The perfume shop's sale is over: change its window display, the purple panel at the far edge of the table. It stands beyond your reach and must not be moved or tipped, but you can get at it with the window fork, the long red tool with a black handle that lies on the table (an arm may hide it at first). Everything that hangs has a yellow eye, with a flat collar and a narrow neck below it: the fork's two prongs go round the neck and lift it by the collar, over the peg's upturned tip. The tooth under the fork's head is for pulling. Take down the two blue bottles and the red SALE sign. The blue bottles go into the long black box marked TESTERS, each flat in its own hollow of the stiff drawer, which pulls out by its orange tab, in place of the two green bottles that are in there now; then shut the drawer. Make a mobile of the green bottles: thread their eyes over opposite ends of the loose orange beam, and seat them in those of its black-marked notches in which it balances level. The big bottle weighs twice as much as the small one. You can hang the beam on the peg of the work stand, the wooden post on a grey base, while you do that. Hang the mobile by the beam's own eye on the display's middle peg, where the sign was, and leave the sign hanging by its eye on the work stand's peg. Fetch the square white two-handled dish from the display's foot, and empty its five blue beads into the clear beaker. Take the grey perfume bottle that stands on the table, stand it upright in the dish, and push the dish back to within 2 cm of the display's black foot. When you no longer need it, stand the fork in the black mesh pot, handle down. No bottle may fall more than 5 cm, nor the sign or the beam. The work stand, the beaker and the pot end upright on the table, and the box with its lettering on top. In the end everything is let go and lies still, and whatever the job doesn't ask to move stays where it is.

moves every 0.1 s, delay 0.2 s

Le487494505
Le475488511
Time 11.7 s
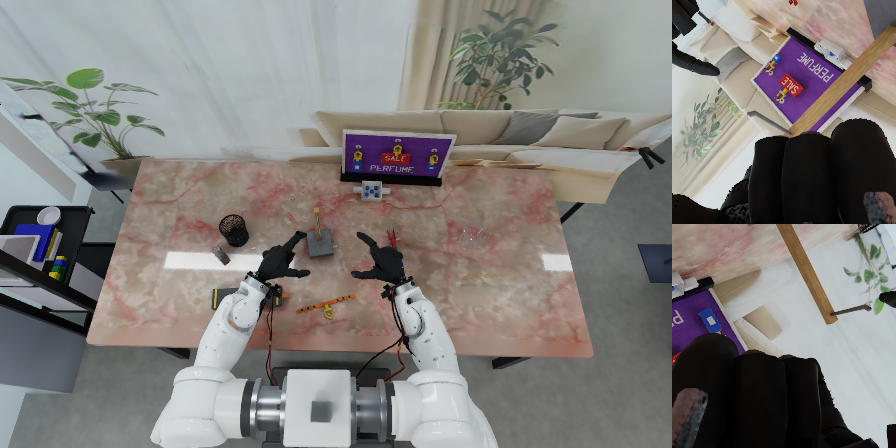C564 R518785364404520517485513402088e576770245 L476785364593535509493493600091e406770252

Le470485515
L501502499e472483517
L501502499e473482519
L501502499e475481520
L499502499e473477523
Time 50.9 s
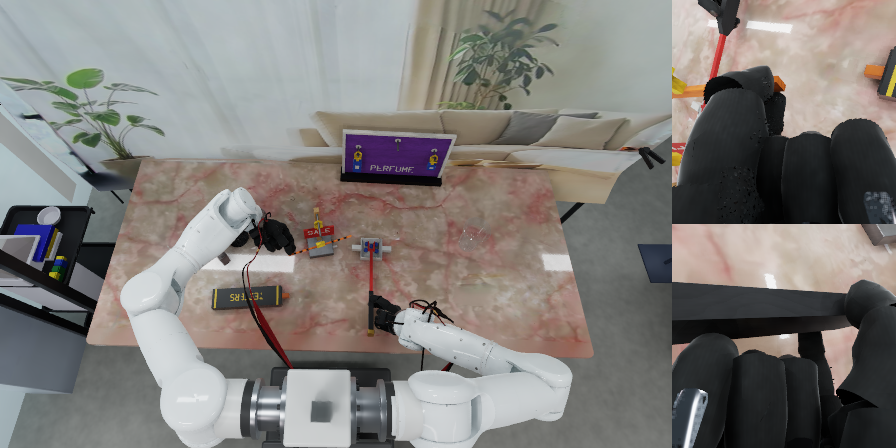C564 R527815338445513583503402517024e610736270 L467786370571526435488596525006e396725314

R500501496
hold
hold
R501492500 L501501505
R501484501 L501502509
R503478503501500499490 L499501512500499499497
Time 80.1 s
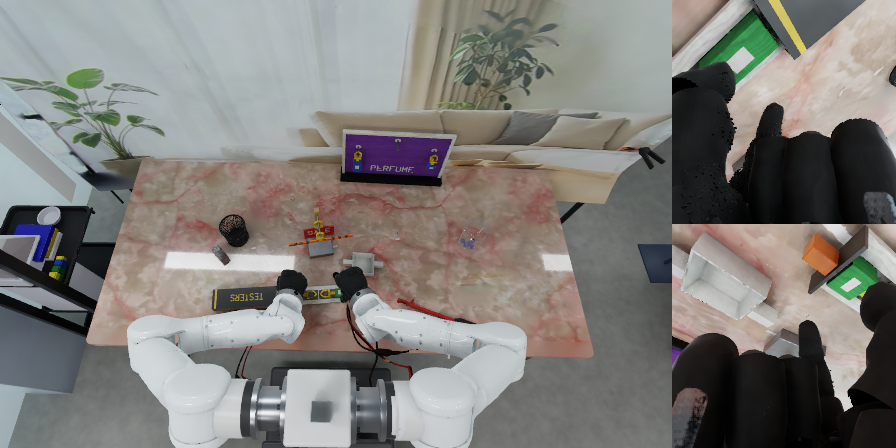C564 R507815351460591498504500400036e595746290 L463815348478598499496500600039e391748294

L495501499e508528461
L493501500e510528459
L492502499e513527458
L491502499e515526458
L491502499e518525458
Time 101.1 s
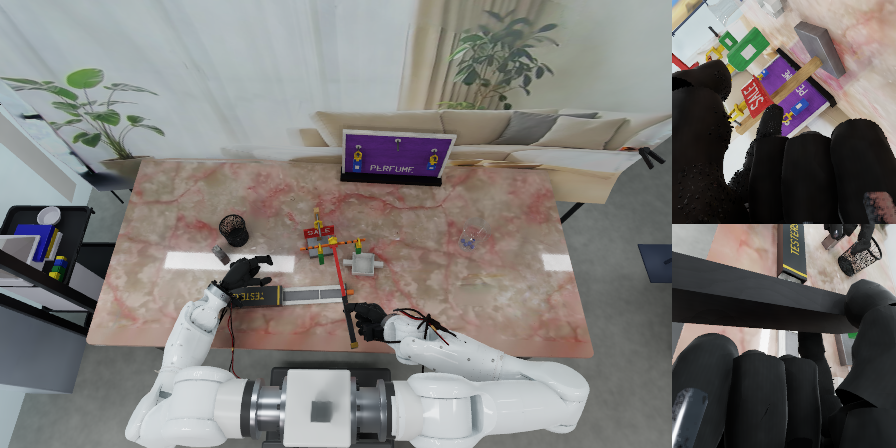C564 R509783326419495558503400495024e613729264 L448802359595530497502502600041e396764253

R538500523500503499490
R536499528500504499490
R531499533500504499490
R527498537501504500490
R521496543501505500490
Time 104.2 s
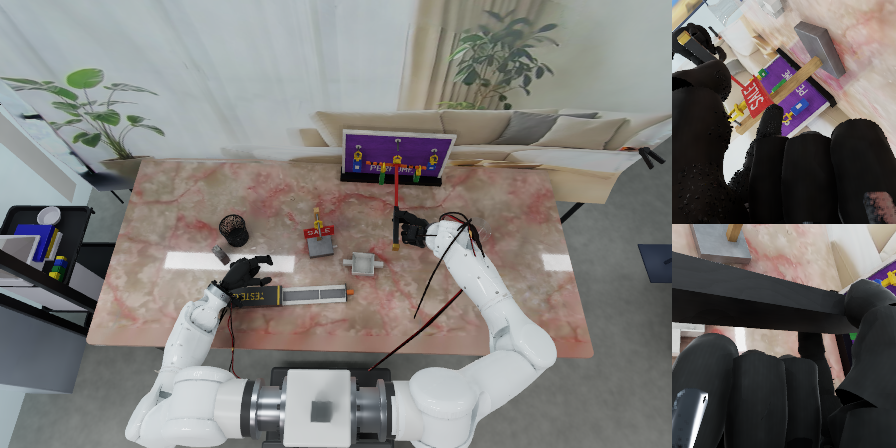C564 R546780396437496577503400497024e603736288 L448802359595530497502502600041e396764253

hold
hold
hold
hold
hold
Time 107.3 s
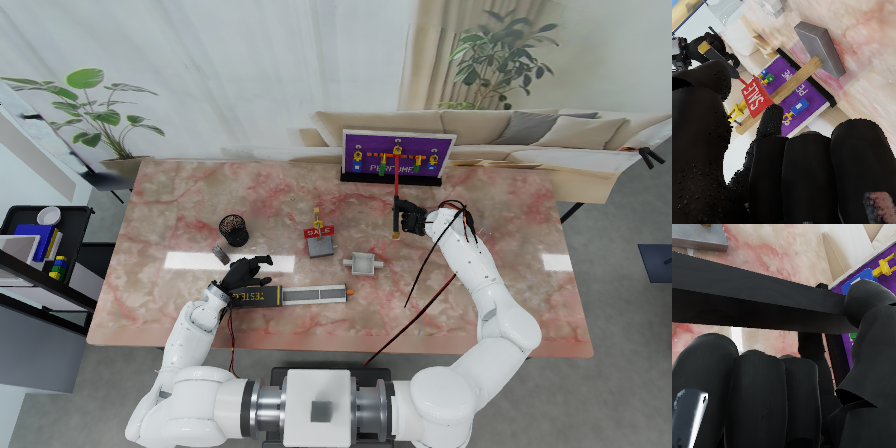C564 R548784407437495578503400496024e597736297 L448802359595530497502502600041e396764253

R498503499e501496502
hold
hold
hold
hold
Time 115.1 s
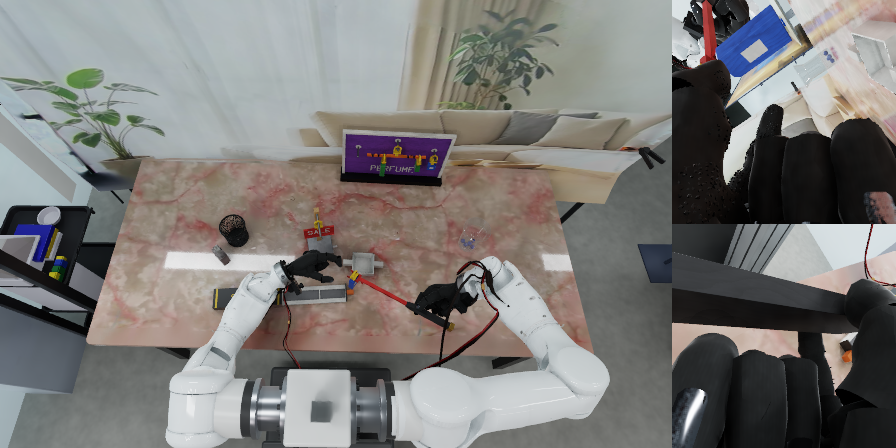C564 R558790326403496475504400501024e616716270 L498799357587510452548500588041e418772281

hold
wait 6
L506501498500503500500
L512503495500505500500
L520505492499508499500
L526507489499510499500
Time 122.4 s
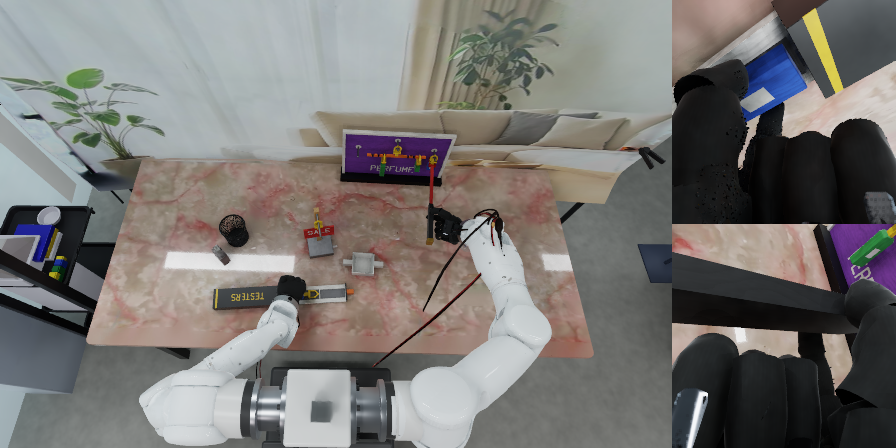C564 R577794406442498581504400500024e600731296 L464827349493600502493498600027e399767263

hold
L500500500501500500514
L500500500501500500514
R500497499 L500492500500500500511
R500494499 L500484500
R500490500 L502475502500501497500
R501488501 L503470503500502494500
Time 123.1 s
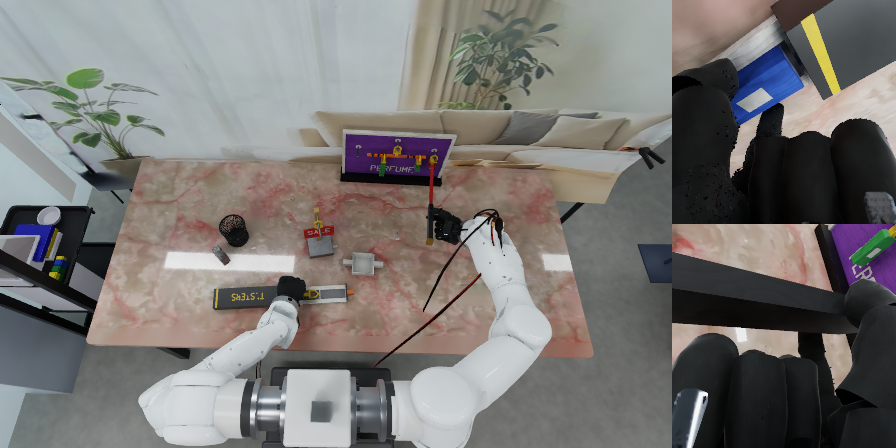C564 R577794406442498581504400501024e601730296 L464826348493600501492498600035e399766263

R501489501 L507472503499504486500
R501491501 L511477502497506480500
R500494501 L509482503497506478500
R500496501 L510483503497507476500
R500498497 L510485503496507476500
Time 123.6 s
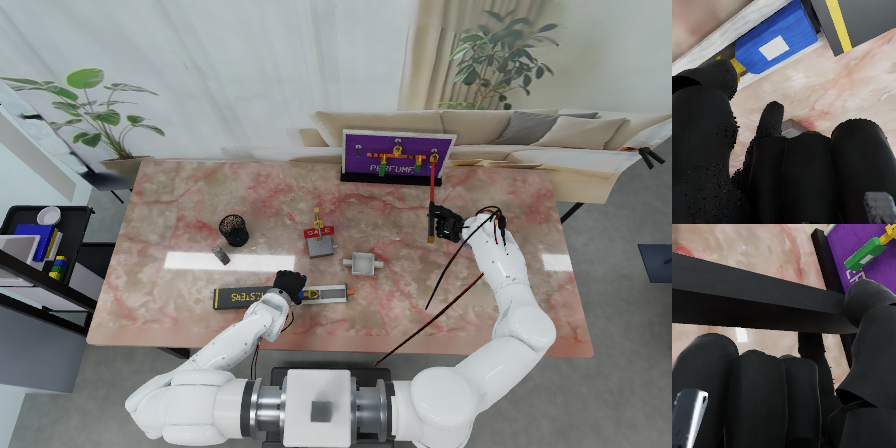C564 R577790406442498581504400501024e602729295 L469814348517598495501505600035e393763262

R501498494 L509486505496506476500
R501500485 L511487507496506476500
R500501478 L513488508496506476500
R498501471500498500490 L516487510496506476507
R496500466500495500490 L518486512495507476507
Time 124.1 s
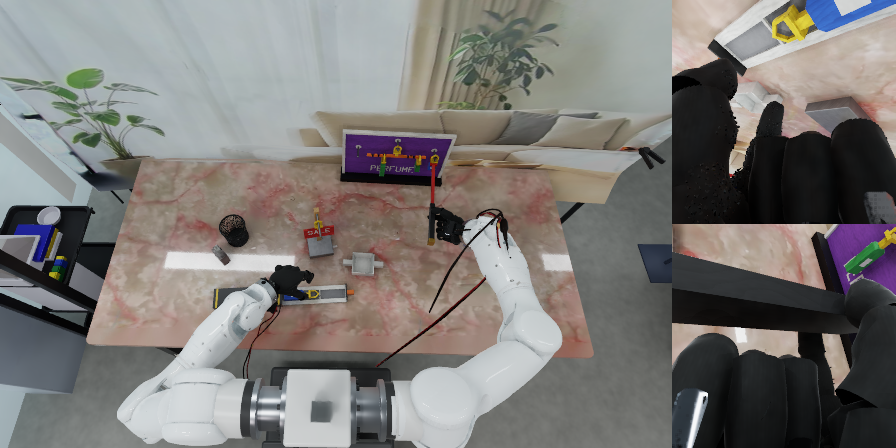C564 R577789402442498581504400500024e605728292 L477807348557580480519511598035e392761260

R494499461500488500490 L520486514495507475500
R492499458500482500490 L522487515496506475500
R492499458500481500490 L524489514495507476500
R492499459500482500490 L526489514495507476500
R492499459500481501490 L523490515496506479500
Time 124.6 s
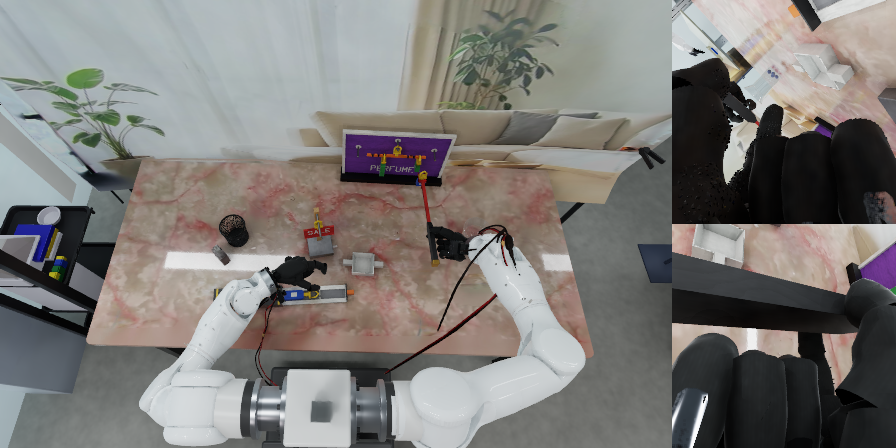C564 R573788384427497568504400500024e611723281 L488799352582543463537508593041e401767267

R492498460500481501490 L520492512496506481500
R492499460500481500490 L514494509497504487500
R491499460501481500490 L509498507498502493500
R491499460501481501490 L504498504500500497500
R492500460500481501490 L502499502
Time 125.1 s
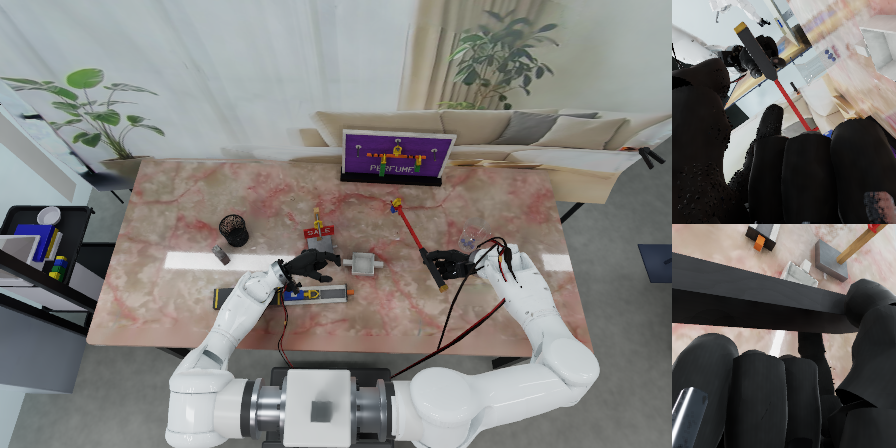C564 R568788362407497537504400501024e614719275 L498795357587512452548501588041e414771279

R492501460500481501490
R491501460501481501490 L501498500
R490502460501481500490 L501498500
R490503460500481500490
R491502464500483501490
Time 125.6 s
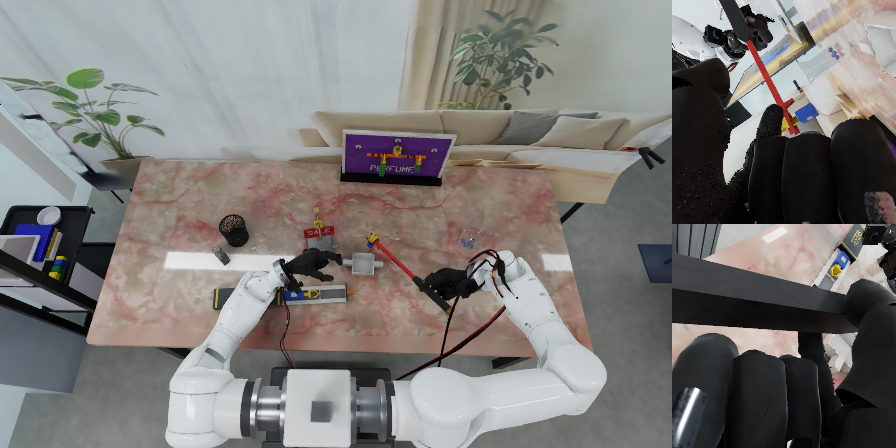C564 R563789342400496502504400501024e615717271 L499795357587511452548500588041e415771280

R492501468500485501490
R495501477500490500490
R496501485500494500490
R499500493500497500490
R499500497
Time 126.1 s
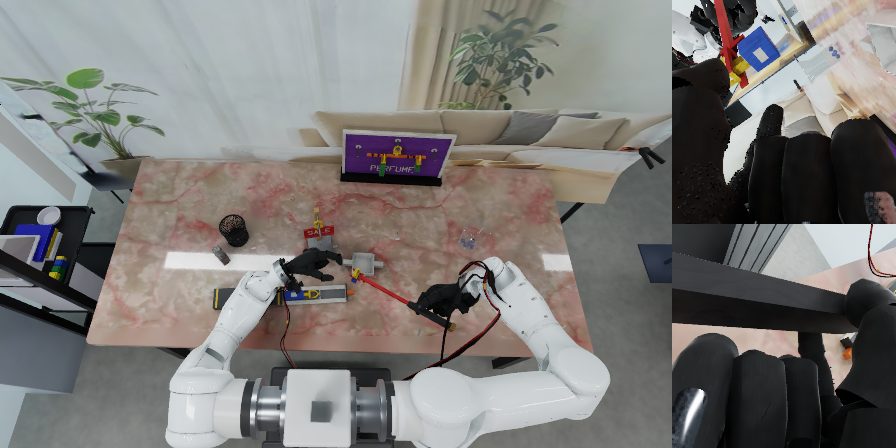C564 R559790326403496477504400502024e616716270 L499794357587511453548500588041e415771280

hold
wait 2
L506502498
L511504496499499500500
L520507491499497500500
L525508487499497500500
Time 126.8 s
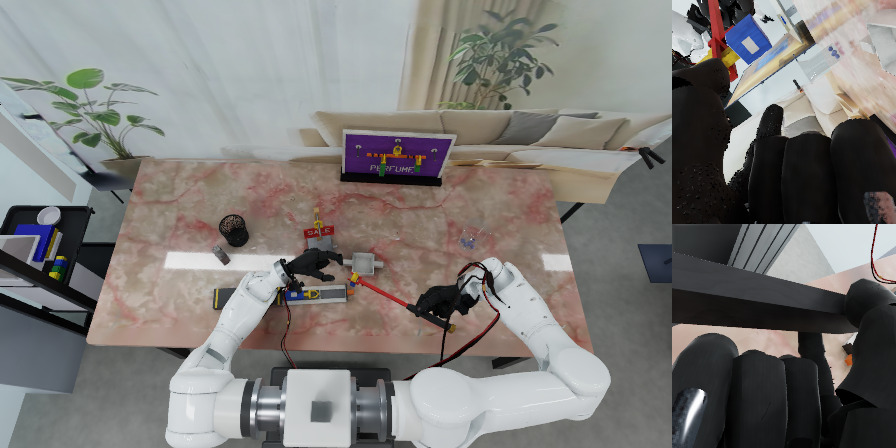C564 R559790325403496475504400502024e616715270 L500795357588511453547500588041e416771279

L525504487
L521501489
L515499492
L511500493
L506500497
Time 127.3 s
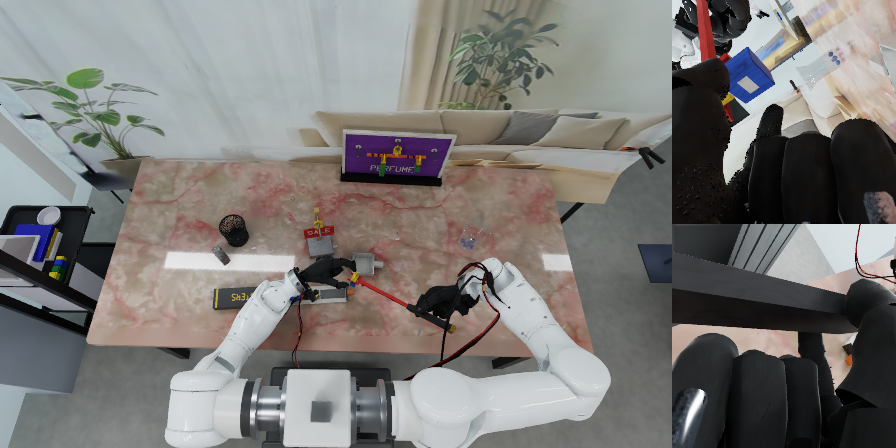C564 R559790325403496475504400502024e616715269 L510797352589511456544501590041e421774275

L502500498
L500500499500500500460
L500500500500500500460
L500501500500500500477
L500501500500500500477
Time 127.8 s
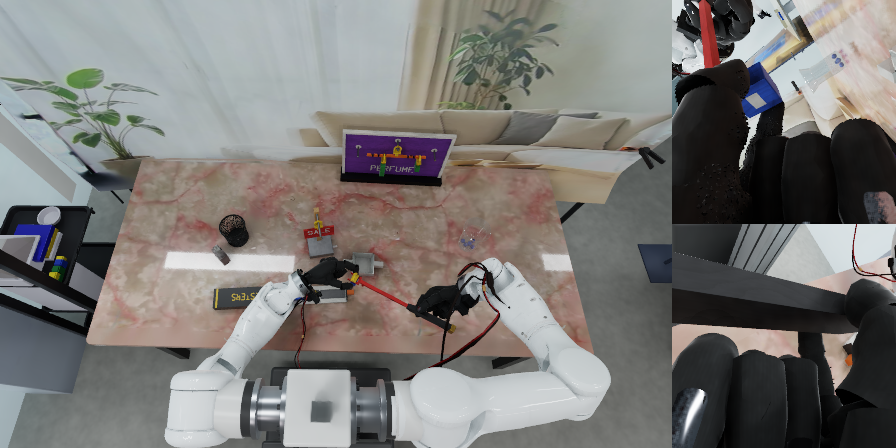C564 R559790325403496475504400502024e616715269 L513797351589510456544501590026e422774274

L500501500500500500477
hold
L500498499
L499494498
L499495498
L499498499
L492500503
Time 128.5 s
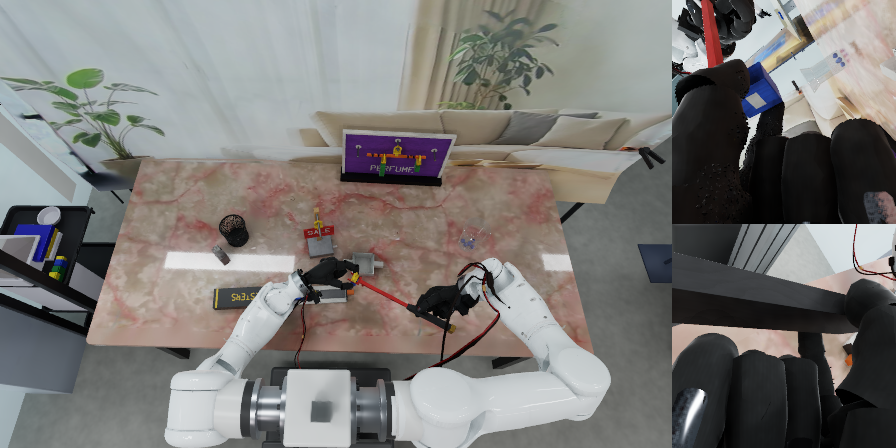C564 R559790325403496475504400502024e616715269 L513796350589510456544501590026e421774274

L485499507
L478500511
L475501513501499502490
L480504507502496511490
L486505501502494519490
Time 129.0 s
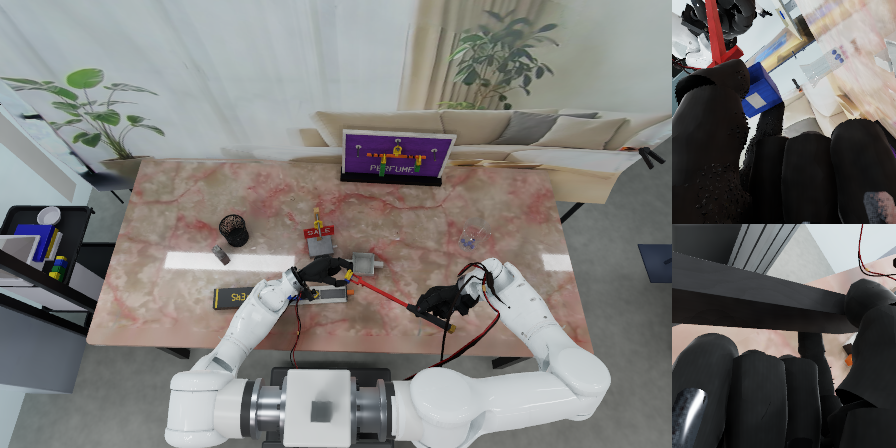C564 R559790325403496475504400502024e616715269 L507795353589510456544501590026e418773274

R500503497499504500490 L490503494503493522490
R499506493498508500490 L491503493504492524490
R498514485496516498490 L492503492504492525490
R496520479494523497490 L494503491504493525490
R493522474493525497490 L495505490504494525490
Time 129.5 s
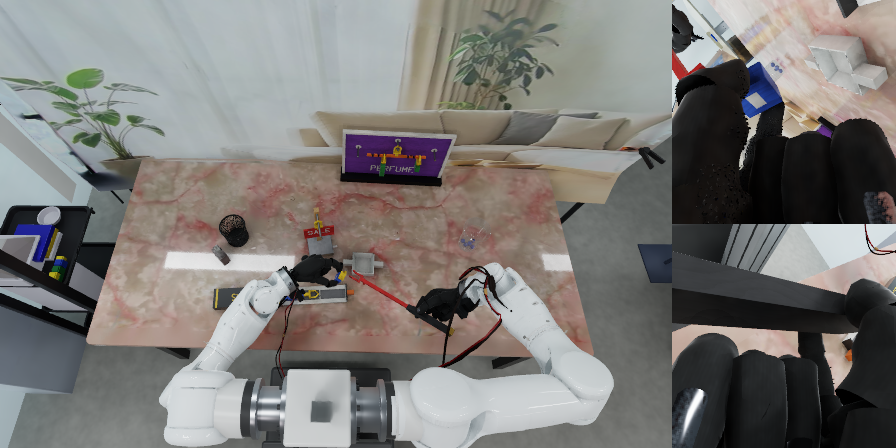C564 R558792324401496485504400503024e616714266 L500800354583546469529511595026e409771268

R489521473493525497490 L495506491504493525490
R479519474493524497490 L496508492504493525490
R471517475493524497490 L497509492503493524490
R459513477493523498490 L497510494503493524490
R451511478493523499490 L498511494503493524490
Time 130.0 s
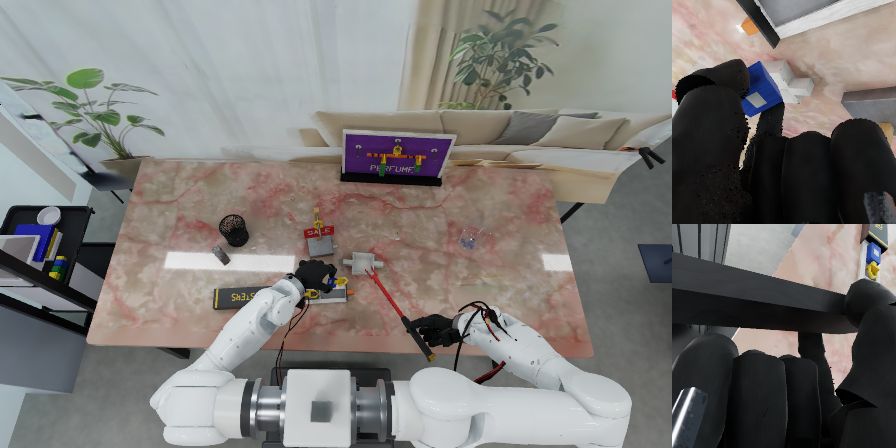C564 R552802315405502532502401511024e618708257 L495806351554583485508513599026e405770266

R443509479494522499490 L499512495503493525490
R440508479494521499490 L500514495502494525490
R446506482494517500490 L500515496502494523490
R454506484495514501490 L499515497502494522490
R471511494497508501490 L500519497502496516490e526508503
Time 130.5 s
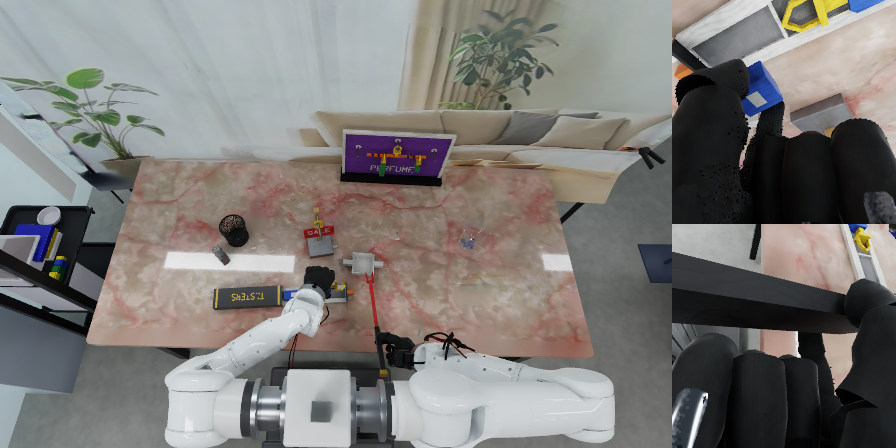C564 R528807308428511569504402519024e617715261 L491813350511599497488505599026e412771275

R483516500497503501490 L501523498501498510490e523509491
R497517507 L499524495498498505490
R499512507 L499518498
R500507504 L500508500
R500503501 L500503499e503502494
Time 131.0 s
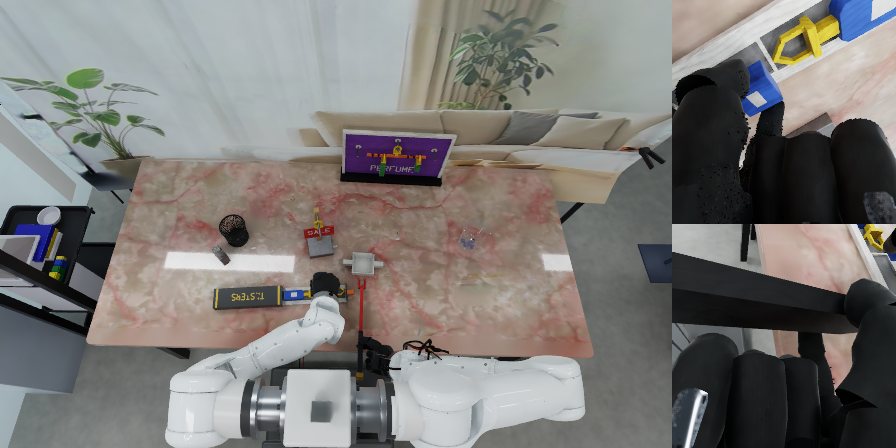C564 R518813308437513576507403523024e613728269 L490822349490599500482499598026e421774276

Le503502494
hold
hold
hold
hold
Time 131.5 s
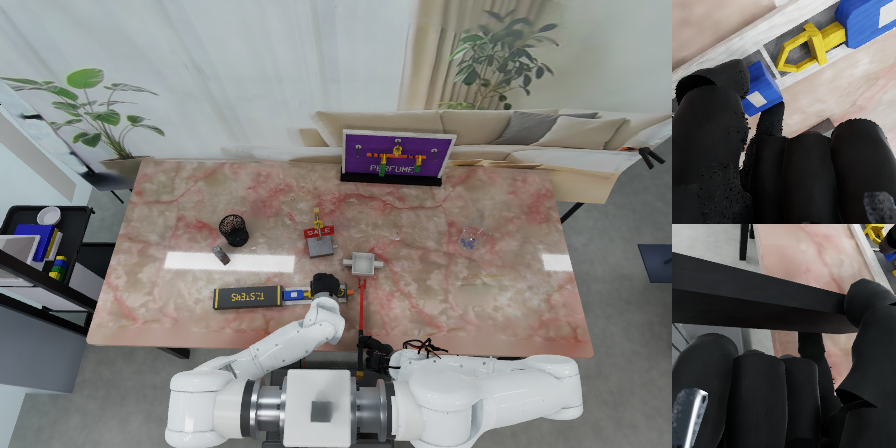C564 R518814308437513576507403523024e612729270 L490824349490599499481499598026e422774275

hold
L501503501502502498490
L501506501503503497490
L497509499
L497509499
L498506500e504503491
L499503500e503502492
hold
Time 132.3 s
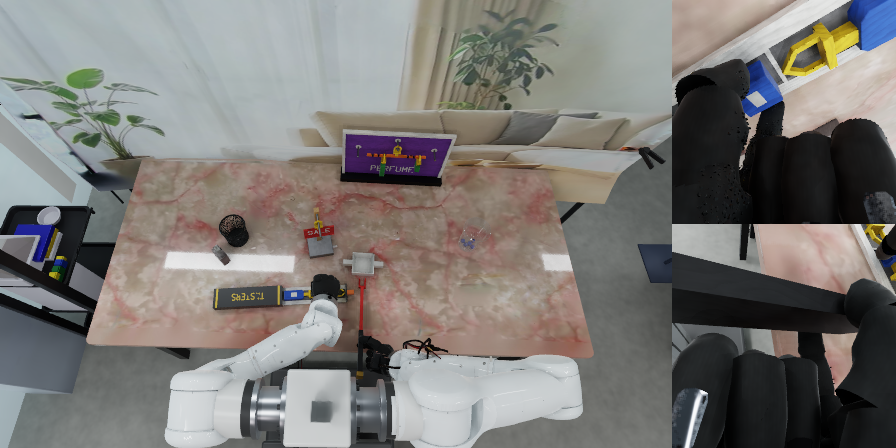C564 R518815308437514576507403523024e612729270 L491826350492600502484496599026e421775273

hold
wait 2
L500500500500500500516
L500499500500500500516
L500491500500500500512
L500482500
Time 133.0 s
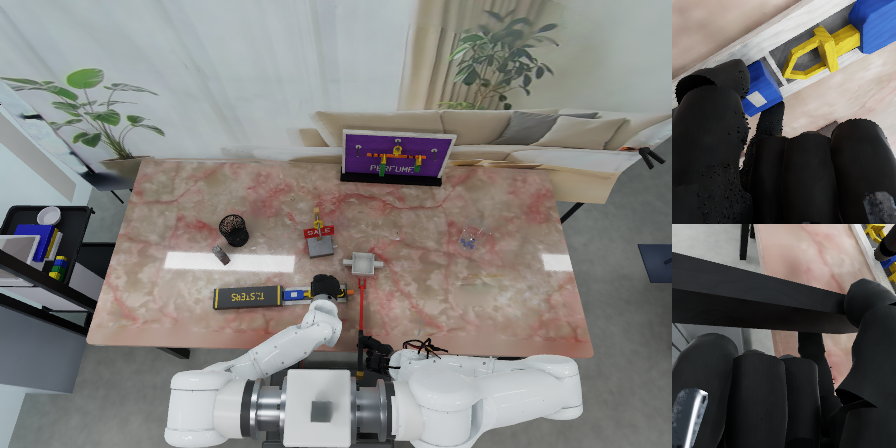C564 R518815308437513576507403523024e612729270 L490827350492600502484497599030e422775271

L498472501e496500497
L496466501501500499500e495499497
L476471504503496495500
L457478508504494492500
L441484510505491491500
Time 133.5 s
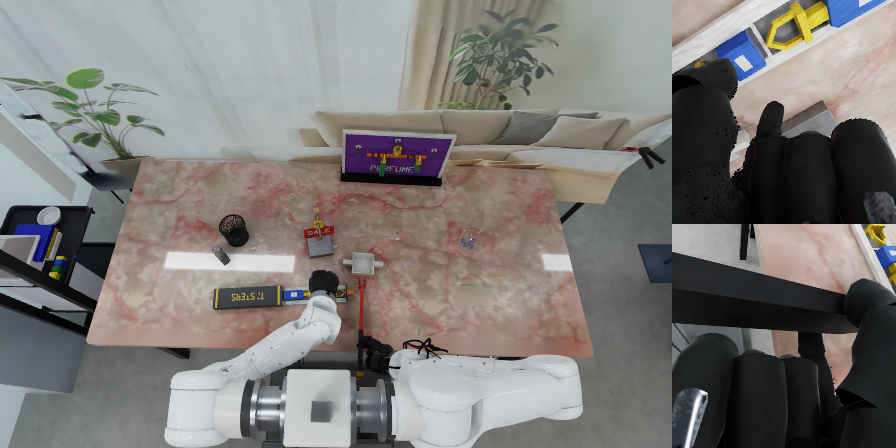C564 R518815308437513576507403523024e612729270 L489815350494600503483497598035e419774270

L437483512506490490500
L434485511506490490500
L433484511506490490500e470482465
L432485511506490491500e476483465
L432485510505490491500
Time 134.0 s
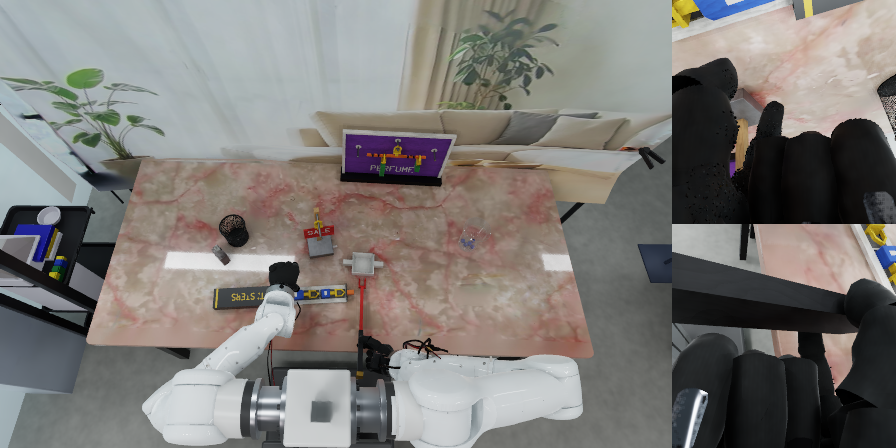C564 R518815308437513576507403523024e612729270 L461807356513598512467493594035e401767260

L432485510505490491500
L432484511506489491500
L433489513506489490500
L434493515506489490500
L438503521506488489528
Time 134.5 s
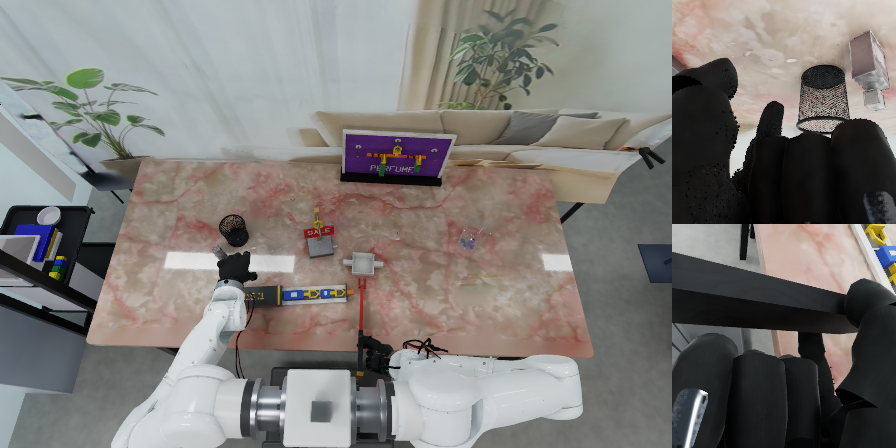C564 R518815308437513576507403523024e612729270 L429799362530592524450493586035e392760246

L443511526506487487528
L453515525505488488513
L462514524505490490500
L476510517504493493500
L485506511502496496500
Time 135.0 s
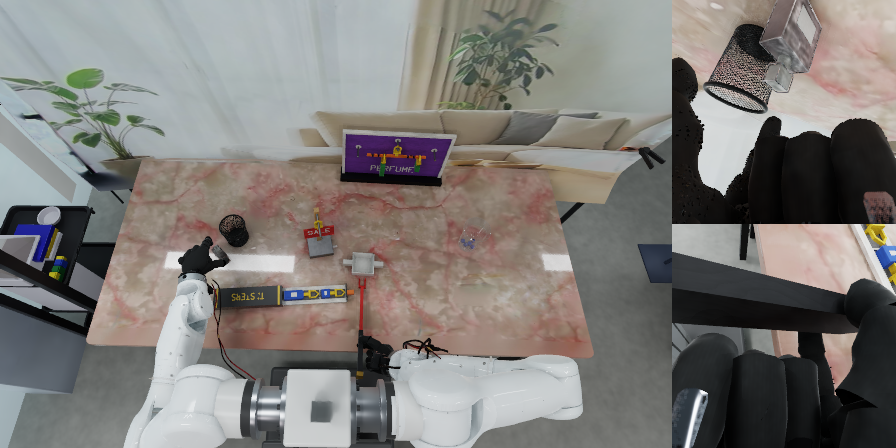C564 R518815308437513576507403523024e612729270 L402803374542581540433498574062e396763246

L494502506
L497500502
hold
hold
hold
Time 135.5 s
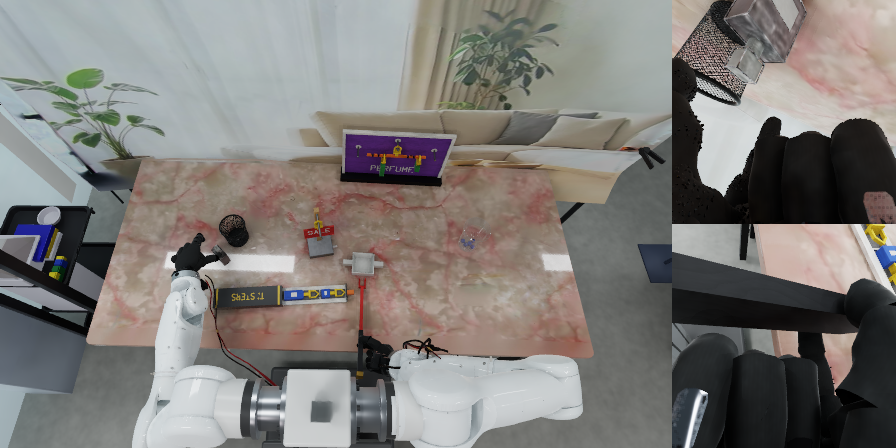C564 R518815308437513576507403523024e612729270 L397805378545578544429500571063e399766250

hold
L502507501499500502500
L502513501498500503500
L504523502497500503500
L504529503497500504500
L506529504498500502500
L506525505
L504518504
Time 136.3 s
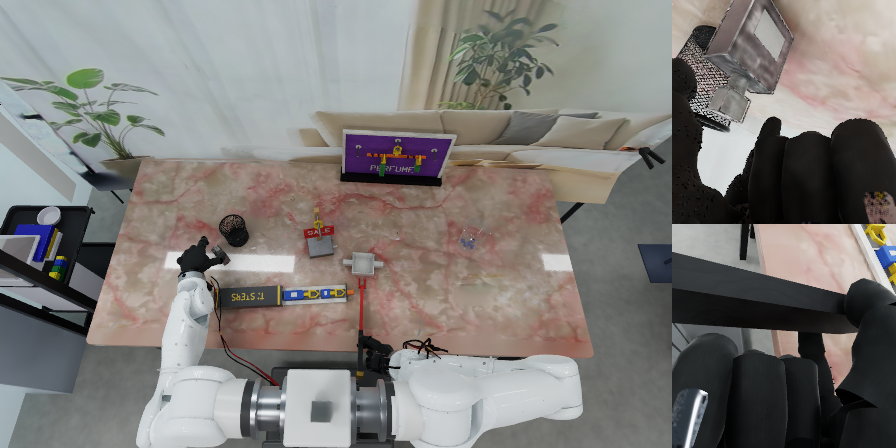C564 R518815308437513576507403523024e612729270 L398815379540582542429498571063e400767252

L503513503
L502506502
L501502501
L500499501500500501460
L501499500500500501460
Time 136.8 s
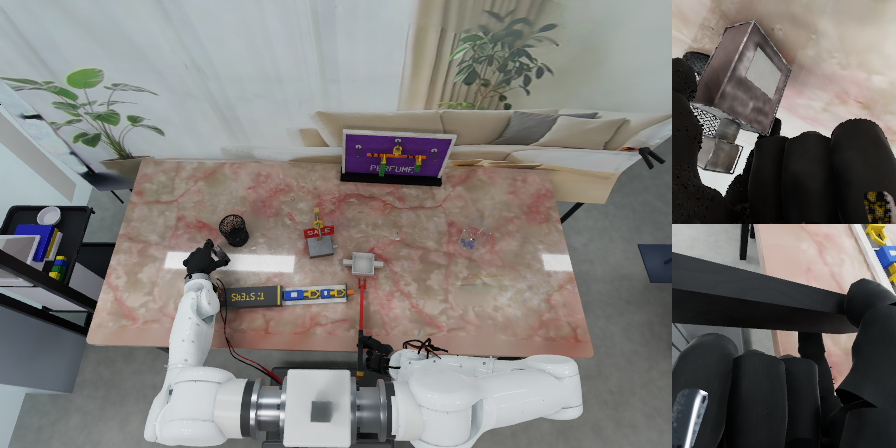C564 R518815308437513576507403523024e612729270 L399822380540582542429499571063e403769255

L501500500499500500460
L501500500500500500460
L501500500500500500460
hold
hold
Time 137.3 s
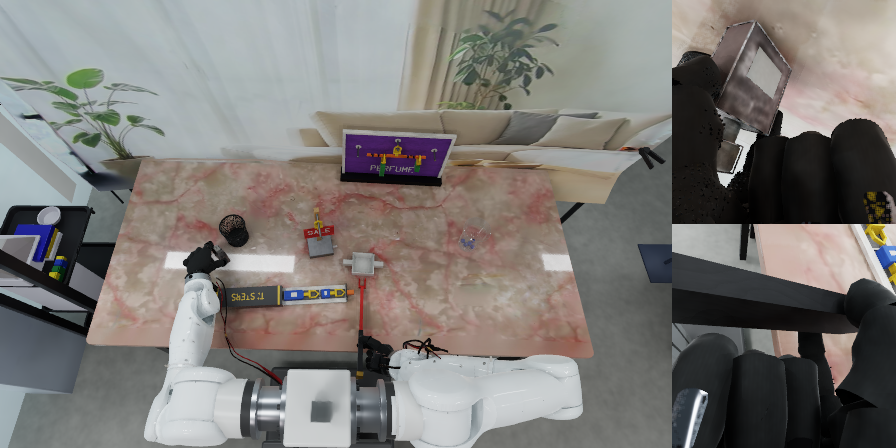C564 R518815308437513576507403523024e612729270 L399822380540582541429499570048e403769255

hold
L500491500
L500482500
L502470500501501500490
L505464499501502500490
L524472493501508501490
L540483488501513501490
L555495483500516500490
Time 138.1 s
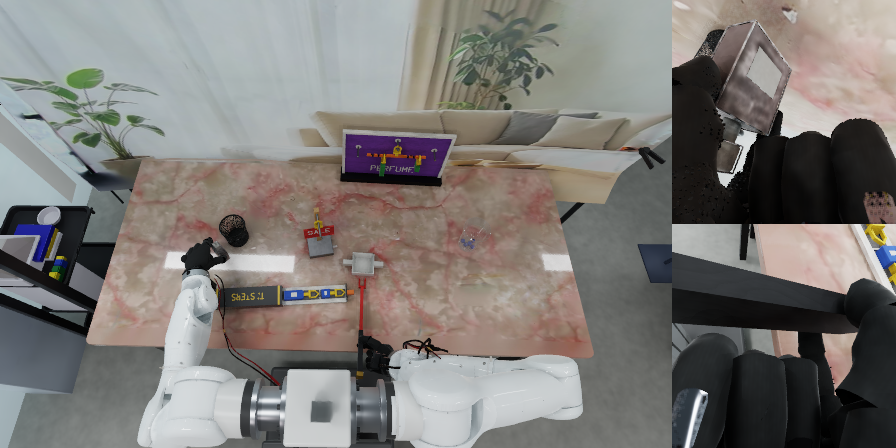C564 R518815308437513576507403523024e612729270 L402811379541582540431499572048e400767252

L561499482500517500490
L564501482500518500490
L564501483500517500490
L564499486500516500490
L566498487500516499490
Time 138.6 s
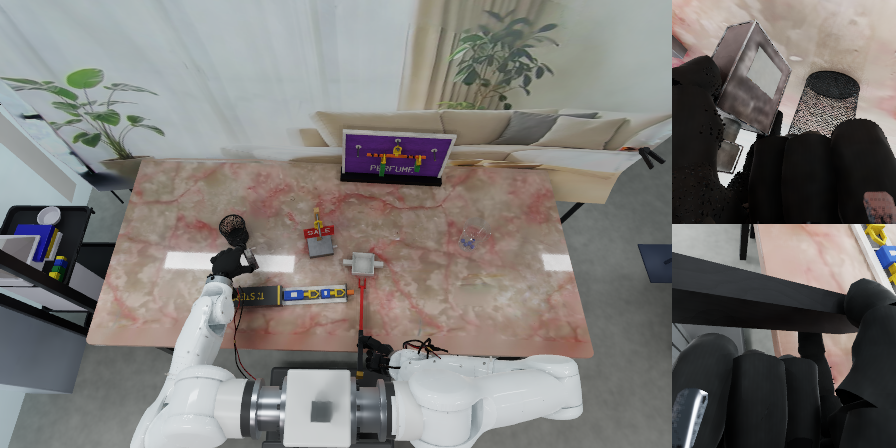C564 R518815308437513576507403523024e612729270 L431809370550582527454499589048e399766248

L567497489500516499490
L567497490500515499490
L566496491501515499490e517511513
L567496491501516499490
L566497491500515499490
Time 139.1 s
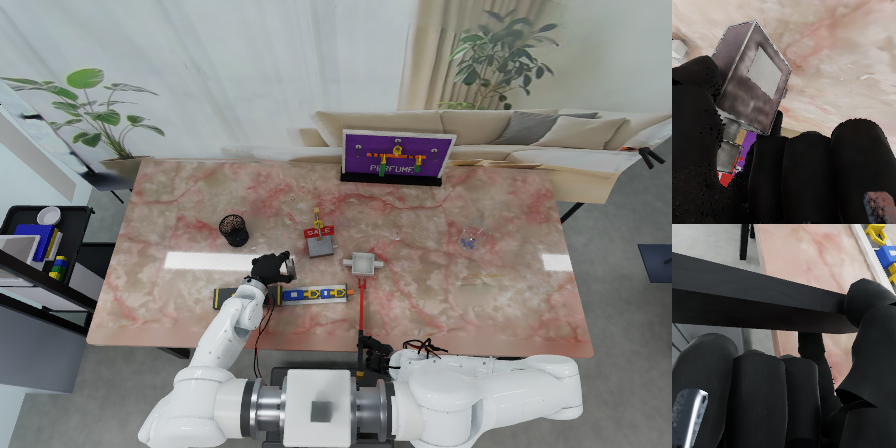C564 R518815308437513576507403523024e612729270 L463809363555582512480499598048e403768252

L565498492500515500490
L563499501500515499490
L560500510500515499490
L553503525501514500490
L549504536501513500490
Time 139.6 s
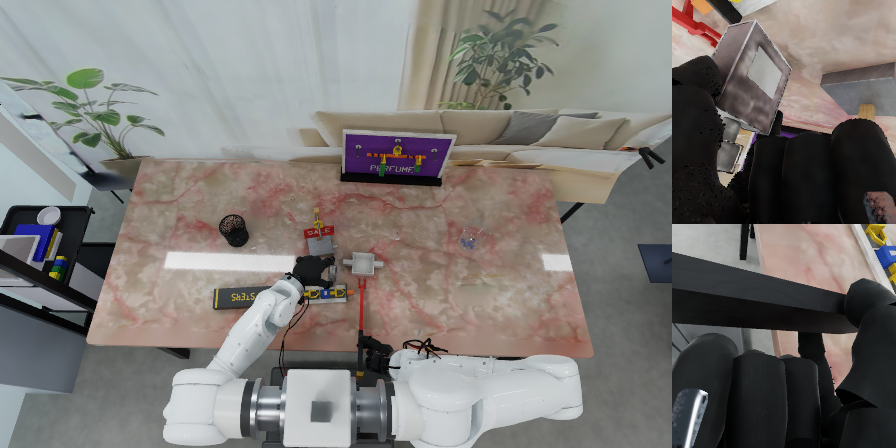C564 R518815308437513576507403523024e612729270 L496809360557582496508500600048e414773263

L538505538501511500490
L531504534500509500490
L519503524500506501490
L513500516501504500490
L506500508
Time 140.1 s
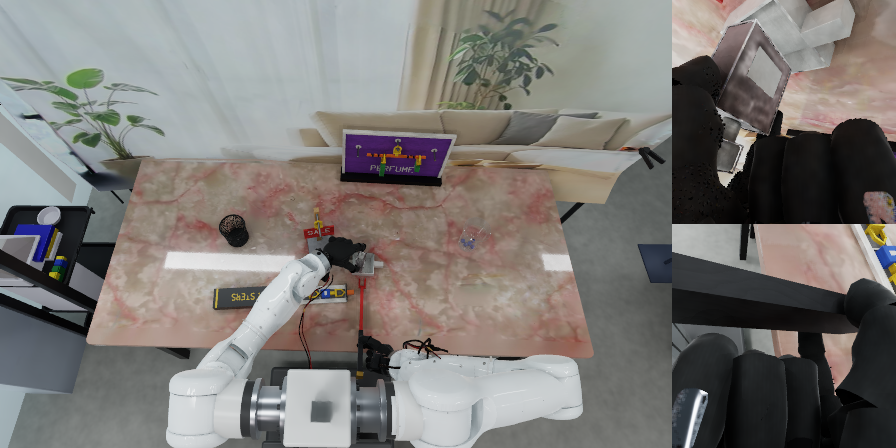C564 R518815308437513576507403523024e612729270 L517812373555582484528500596048e428773284

L502500503
hold
hold
hold
hold
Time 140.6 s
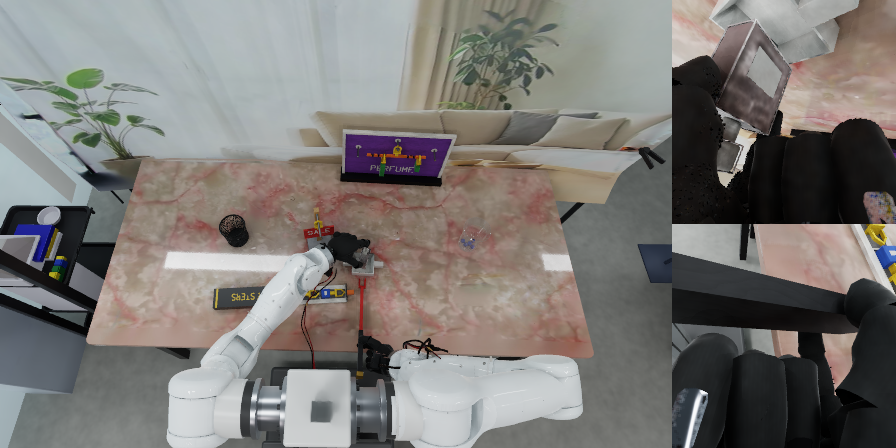C564 R518815308437513576507403523024e612729270 L519812376555582484530499595048e431771288

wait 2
L499506500
L499512500499500501490
L499518499
L500519500
L499517500
L499514500
L500507500
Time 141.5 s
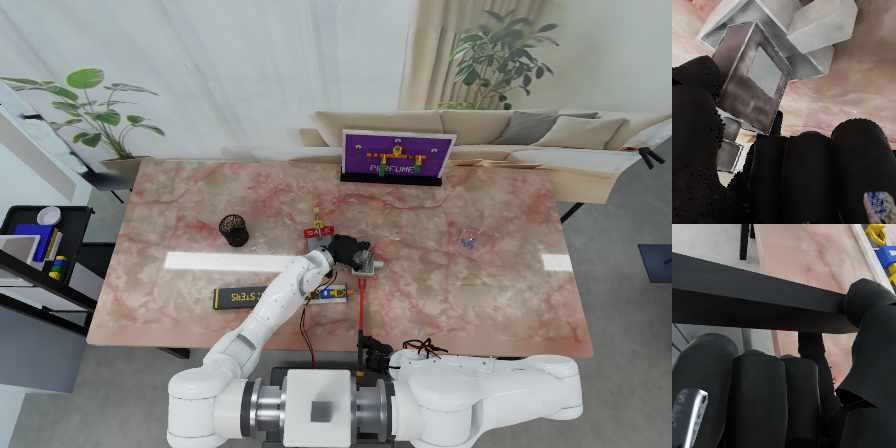C564 R518815308437513576507403523024e612729270 L519818376555582483530500595048e433771289

L500503499
L500500500500500500519
L500500500500500500519
L500500500500500500516
hold
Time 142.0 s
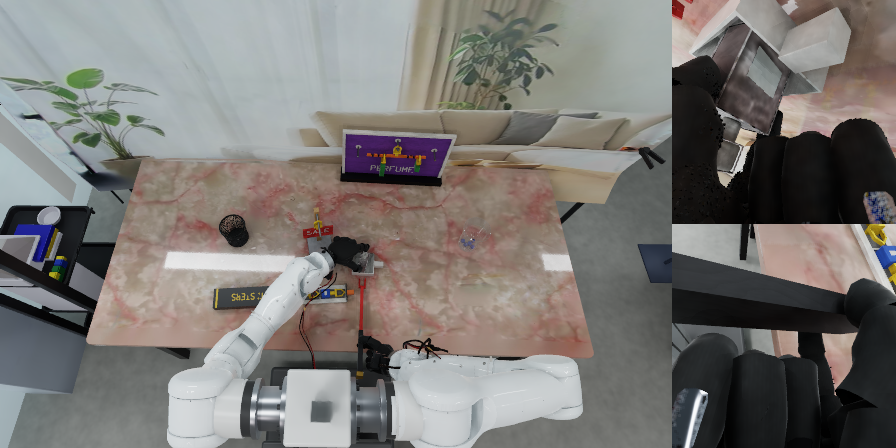C564 R518815308437513576507403523024e612729270 L519821376554582483530500595053e433771289

hold
hold
L497492500500496500500
L495483501500493500500
L493474499500491500500
L492469498500489500500
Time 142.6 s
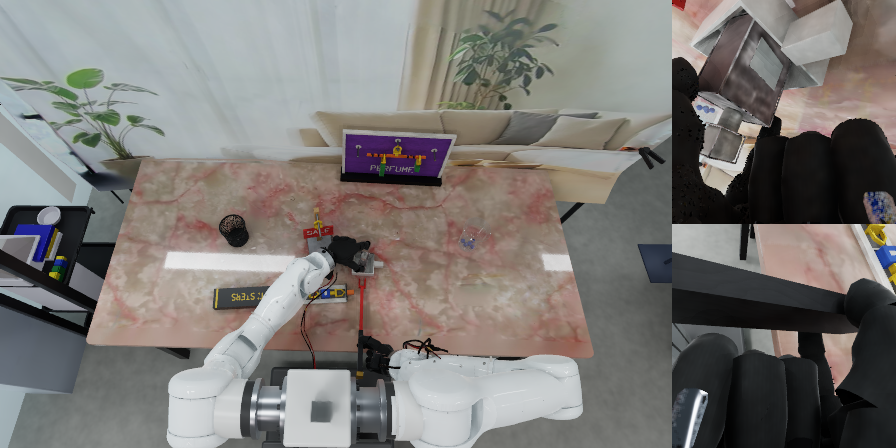C564 R518815308437513576507403523024e612729270 L519818377555582485527500596061e433772287

R500500504 L497473478500493499500
R500500509 L503481458500497499500
R501499514 L506488442
R501499515 L509489434
R501499520 L504487441500505500500
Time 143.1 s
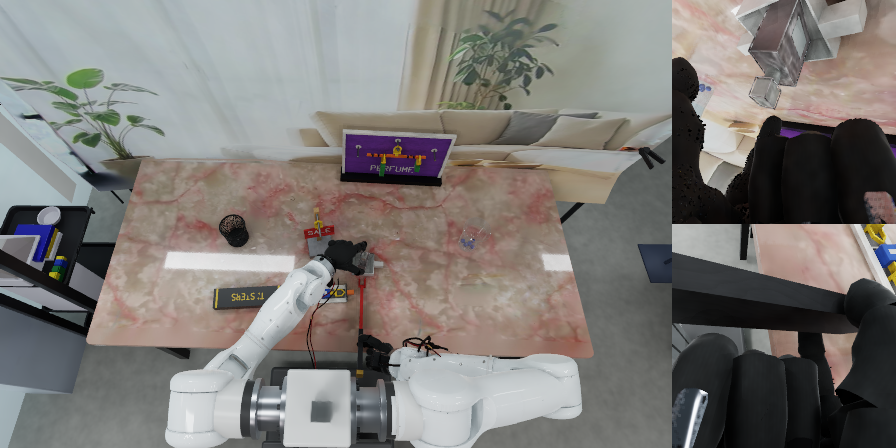C564 R518815310436514576507403524024e612730271 L517806367557582492514500599061e428775277

R501499525 L499484450499509500500
R502498536 L487477473500516501465
R503499542 L481471487500522501465
R503498546 L473469507503522502489
R503498547 L473469514503522501500
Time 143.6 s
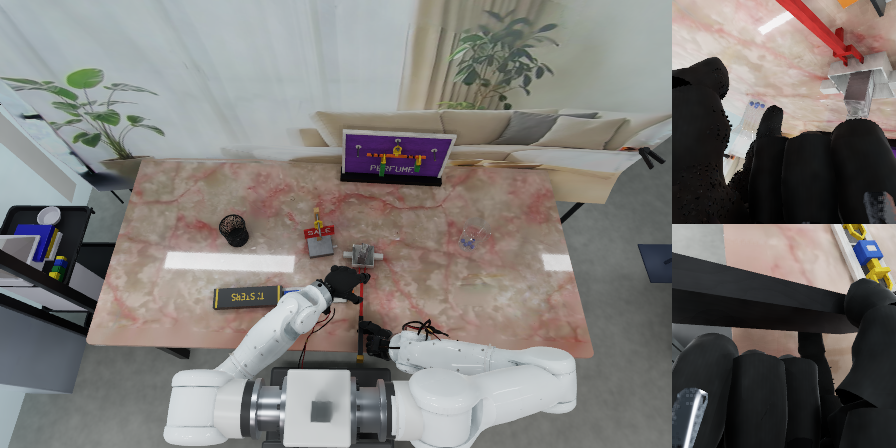C564 R519815321436515576507403524024e611730274 L516797343554581480533502595035e417774266

R503498547 L478479514502515502500
R504498547 L484488513502508502500
R504497547 L493496505500504501500
R503497547 L496500503
R503497547 L498502500
